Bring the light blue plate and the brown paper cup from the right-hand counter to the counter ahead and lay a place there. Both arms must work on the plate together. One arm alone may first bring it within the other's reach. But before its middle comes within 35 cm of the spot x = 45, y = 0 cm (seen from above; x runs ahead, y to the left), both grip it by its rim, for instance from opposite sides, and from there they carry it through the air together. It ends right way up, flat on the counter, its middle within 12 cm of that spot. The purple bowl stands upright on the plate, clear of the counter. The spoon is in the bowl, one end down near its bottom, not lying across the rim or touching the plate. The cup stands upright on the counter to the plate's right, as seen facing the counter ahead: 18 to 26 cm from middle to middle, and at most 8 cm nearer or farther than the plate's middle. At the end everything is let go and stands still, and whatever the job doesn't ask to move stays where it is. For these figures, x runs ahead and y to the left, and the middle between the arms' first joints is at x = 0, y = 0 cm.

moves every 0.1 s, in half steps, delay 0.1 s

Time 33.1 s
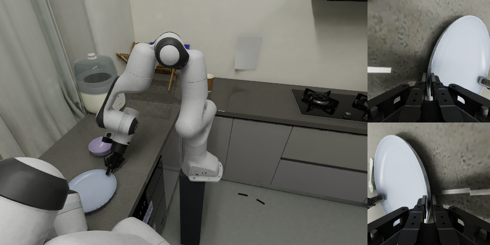C535 R404698420468574441538567564008e483555450 L389698369500582558501442582006e438565280

L506500501
L506500501
L506500501
L506500501
L504500501
L504500501
L504500501
L504500501
L504500501
L504500501
L504500501
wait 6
R498498500498500500514 L502500500500500500514
R498498500498500500512 L500498500500500500514
R499496502498500500511 L501496498500500500514
R499492504 L494492491500500502505
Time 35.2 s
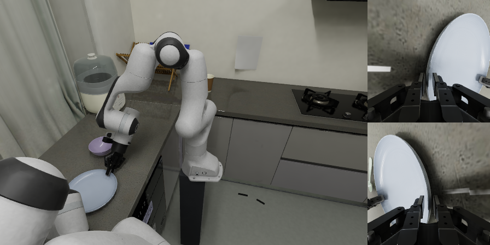C535 R405698420468574441538567564018e483555450 L390698369501581558501442581017e439565280

R504482516 L491482478
R506470525 L488472466
R512444534 L483454457497500503531
R514418540 L482440449493504504531e604444532
R507400548501502498519 L475442448483512508529
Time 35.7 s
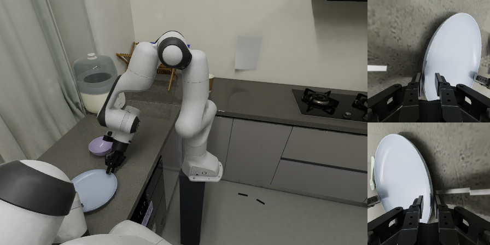C535 R406696421468574441537567564020e487554448 L390692369502579562501438579027e443563278

R504392552505502497519 L470456445474518510520
R504416542505502497516 L476484452473516507511
R502438559509504494507 L466500455467522510500
R498458577510504491500 L456508455466530512500
R497474566506504490500 L458508461470524511500
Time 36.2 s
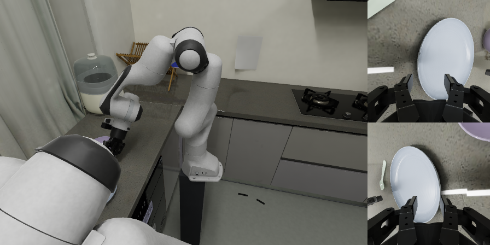C535 R405681428468576444537565567039e502550439 L388684365504582557512443582051e457556284

R490480577506504490500 L449508459468528512500
R483482584508502490500 L446508455466532514500
R479484575508502490500 L449508459468530514500
R473482583508502490500 L444508456467532516500
R472484587508502490500 L442506454465536517500
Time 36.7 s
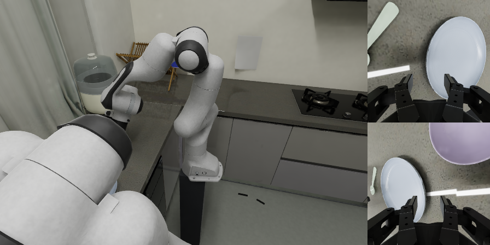C535 R404679441471582451540557572039e504550438 L383684362508589546528454584051e458554295

R473488576506502490500 L447506457469534516500
R471490583506504490500 L440502457467534516500e532510659
R470494589507504488500 L436502456463536519500
R472496581505502488500 L443502458467532516500
R468494588505502488500 L443502458467532516500
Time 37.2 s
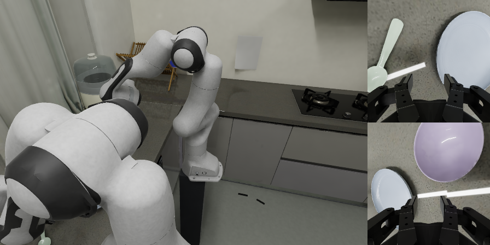C535 R402677455474587458542549576039e502550441 L377684359509594532547467582051e461554313

R467496594507504488500 L442502454467536516500
R471496583506504490500 L446502455470530513500
R471496585506504490500 L446500453468532514500
R472496581506504490500 L447500451468532512500
R474498580506504490500 L449498452470530511500
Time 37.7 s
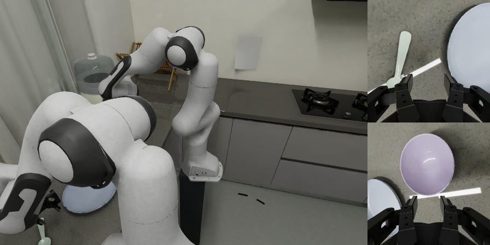C535 R398676468477591464544542579039e498551446 L371684357506598520563481575051e463556325

R477498567504504491500 L455498457474524510500
R480500560502504491500 L459498458475522508500
R482500554502504491500 L462498462477520508500
R483500549502504491500 L464498461479518507500
R485500547502504493500 L466496463481516507500
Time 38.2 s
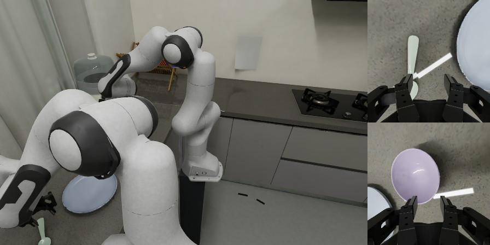C535 R396675476479593469545538581039e495551450 L367684354503599511573490568051e463558330

R486500545501504494500 L467496465481514507500
R488500544501504494500 L467496467481514507500e498516535
R488500544501504494500 L467496467481514507500
R490500544501504494500 L467496467481514507500
R490500537501502494500 L470496468482512504500
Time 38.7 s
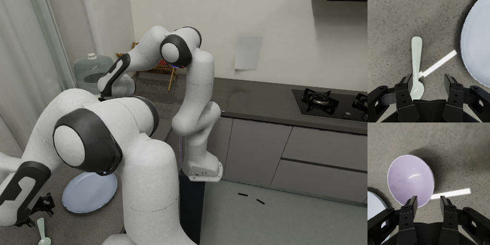C535 R395675480480594471546535582039e494552452 L365684353501600507576494564051e463559333

R491500533499502494500 L474496469484508504500
R494502528499504494500 L476496471486506503500
R494502526499504494500 L476496471486506503500
R496502526499504494500 L476496471488506503500
R496500526499504494500 L476494471488506503500
R495500524499504494500 L476494471488506503500
R495500524499504494500 L477494473488506503500
R495500524499504494500 L479494472488506503500
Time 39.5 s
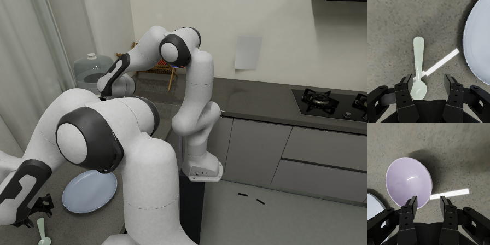C535 R394675482481594471546535582039e494552453 L364684353501600505578496563051e463560334

R495500524499504494500 L479494472488506503500
R495500524499504494500 L482496476490504502500
R495500524499502494500 L485496479490504502500
R495500524499502494500 L485498481492504502500
R495500522 L485496481492504502500
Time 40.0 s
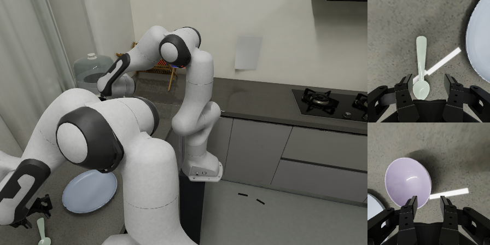C535 R394675482481594472546534582039e494552453 L363684352500600504578498562051e463560334

R496502517 L485496481492502502500
R497502515 L486496483492502502500
R497502513 L486496483492502502500
R498500511 L486496483492502502500
R498500509 L488496482492502502500
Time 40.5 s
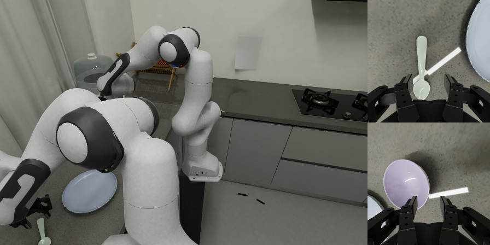C535 R394675484482594471547534582039e493552455 L363684351500600503579498562051e463560335

R500500508 L488498484492502500500
R500500508 L493498487
R500500508 L494498491
R500500508 L496498493
R500500508 L497500495
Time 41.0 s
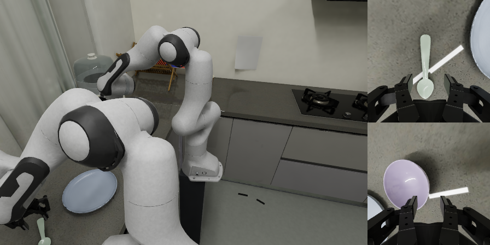C535 R394675484482594471547534582039e493552455 L362684350500600501579500561051e463561336

R499500506 L497500495
R499500504 L497498495
L497498495
L497498495
L497498495
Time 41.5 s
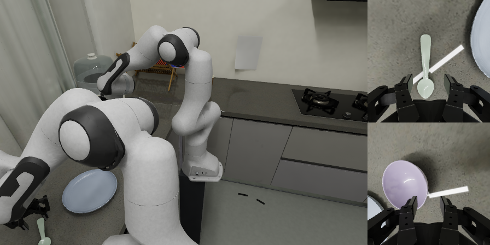C535 R394675485483594471548534581039e492552456 L362684350500600501579500561051e463561336

L497498495
L497500497
hold
hold
hold
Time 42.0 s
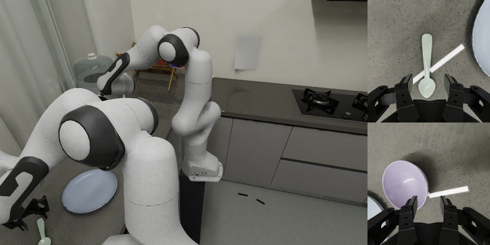C535 R393675485483594471548534581039e492552456 L361684349500600500579500561051e463561336

hold
R497506497 L500508500
R494514493 L500516498
R488534486 L499538496500500502487
R481552480 L497556495500500502487
R476562477 L493564498503500503490
R474564477 L491564496
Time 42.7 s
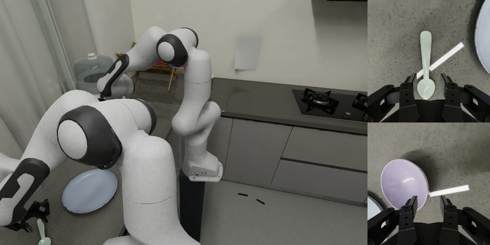C535 R393678483484594470548534581039e490553457 L362688349502600499579499561038e461563338

R477556481 L489552497501500506500
R480546486 L489542498502500508500
R483538490 L488532501502500508500
R484532494503502505500 L486526503504500507500
R486524495503502505500 L486518503504500507500
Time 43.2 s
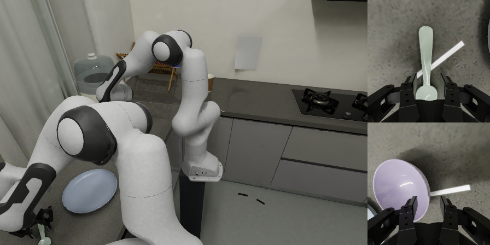C535 R391687480485594469548534581039e485556462 L363697348503600498580499560038e457566343

R486522495503502505500 L486514503504498507500
R486520495 L484512504504498507500
R486522493 L485514506504498507500
R488518493 L485512506504500507500
R488516495 L485510506504500509500
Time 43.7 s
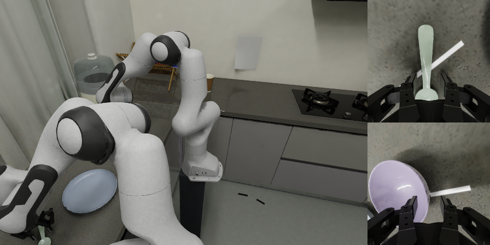C535 R390690479484594469548535581039e483557464 L363700348503600498580498560038e456568344

R488514495 L486508503504498509500
R489510497 L486506503504498509500
R489508498 L488504503504498507500e503508512
R489506498 L488502503502498508500e505506511
R489504498 L488502503502500508500
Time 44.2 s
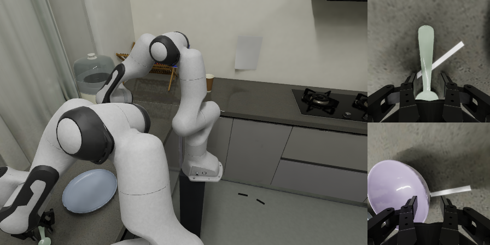C535 R390692479484594469548535581039e482557465 L363701348503600499580498560038e455568345

R493504498 L488500503502500508500
R497504497 L488500503502500508500
L488500503502500508500
L488500503502500508500
L488500503502500508500
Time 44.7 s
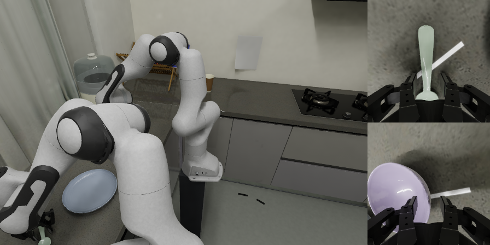C535 R389692479483594470547534581039e482558465 L362701348503600499580498560038e455569345

L490500502501498506500
L494500501
hold
R503500497
R503500497
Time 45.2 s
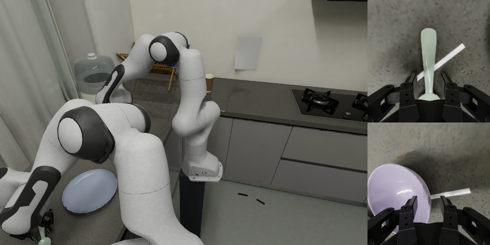C535 R388692479482594471547534581039e482558465 L361701348501600500580499560038e455569346

hold
hold
hold
hold
hold
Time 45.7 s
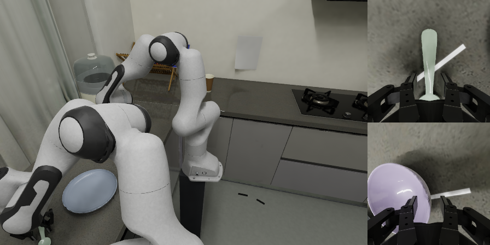C535 R389693478482594470548534581039e482558465 L361701348500600500579500561038e455569346

hold
hold
hold
R502498501500500500462 L502500500500500500462
R502498501500500500462 L502500500500500500462
R502498501502500500465 L502500500500500500465
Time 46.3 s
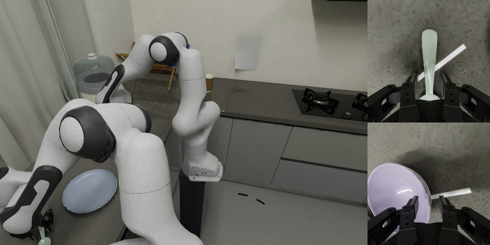C535 R389693478482594470548535581031e482558465 L361701348500600500579500561031e456569346

R502498501502500500474 L502502500500500500474
R502498501502500500484 L501504498500500500483
R502498501500500500489 L503504497500500500485
R504498501500500498490 L503502497500500500485
R504496501500500498490 L503502497500500500485
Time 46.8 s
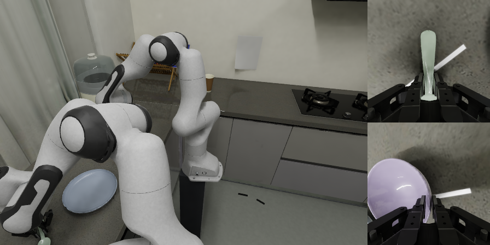C535 R388693478482594471548535581011e482557465 L361701349500600500580501561015e456569346

R504488501 L503492497
R504478501 L503482497
R504454501 L503458497
R504430501 L506438499
R506414499 L513424501
R506404499 L519416504502498493490
R506418501 L524432505504498491490
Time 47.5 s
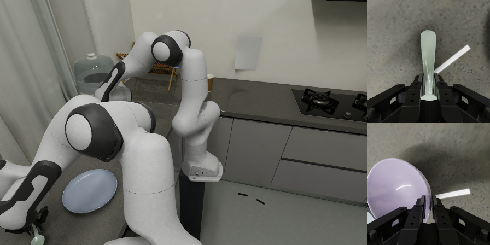C535 R388686478482594472547534581011e485555461 L358693348496600498580505560015e460567345

R507438502 L525450502504498491490
R507462502 L527474500504498491490
R507478502 L526488498502496491490
R505488503495500495490 L526496496502496489490e501488479
R505490503495500495490 L528500495502496489490
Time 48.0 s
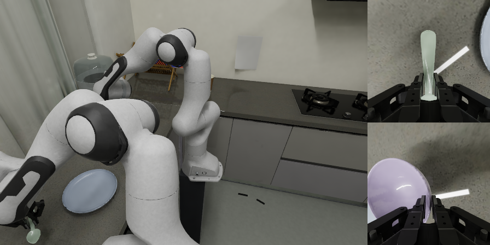C535 R388677478481594473547533582011e490553456 L358685349495600500580504559015e463563341

R505490503495500497490 L525500494502498489490
R505490503495500497490 L523502494500498492490
R505490503 L521502495500498492490
R505490503 L521502495500498492490
R505490503 L521502495500498492490
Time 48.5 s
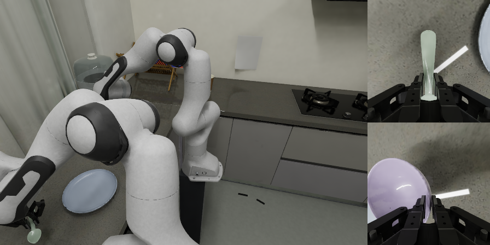C535 R388677478481594472547533582011e490553456 L358685349496600500580503560015e463563341

R503490503 L521502495500498492490
R500490502 L521502495500498492490
R499492502 L518500496501498494490
R498496500 L514498497
L510498500
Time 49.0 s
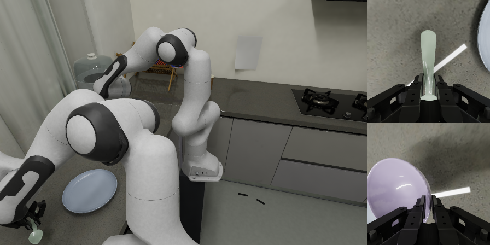C535 R389676478482594471548534581011e490553456 L360685348499600499580502560015e463563340

L506498501
L506498501
L504498501
L504498501
L504498501
L504498501
L504498501
L504498501
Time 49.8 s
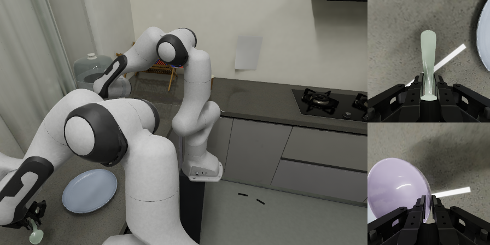C535 R389676478482594471548534581011e490553456 L361685348499600499580501560015e463563339

hold
hold
hold
hold
hold
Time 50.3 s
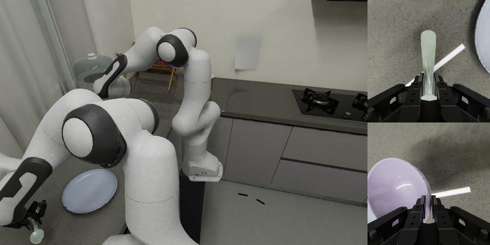C535 R389676478482594471548534581011e490553456 L361685348500600500580500560015e463562338

hold
R501502487 L500498500500496502490
R503502477 L500496502503494503490
R506504447 L503492503506488507490
R513506425 L504488507507484513490
R516506428 L500490508507486513490
R521506423506504501490 L500490510510484514490
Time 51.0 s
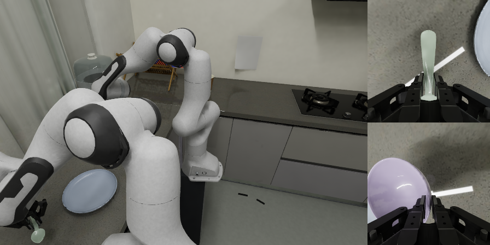C535 R388676471483593468546536581011e490553454 L362683348498600501576501565015e465561337

R523504423509506502490 L500490510510482516490
R524506418509506504490 L500488510511478518490
R526506413509506504490 L501486512513478520490
R528508413511508503490 L501486512513476520490
R527508417511508503490 L499484513513476520490
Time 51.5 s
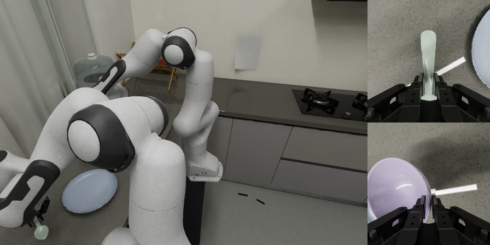C535 R390677454483593467545537581011e493552448 L363681350490599504568504573015e469558333

R528508419511508503490 L498484511513476520490
R526508420509508504490 L497482511513476520490
R524510422509508504490 L496482509511476520490
R524510422509506504490 L494480508511476522490
R524512422511506503490 L493478506509476522490
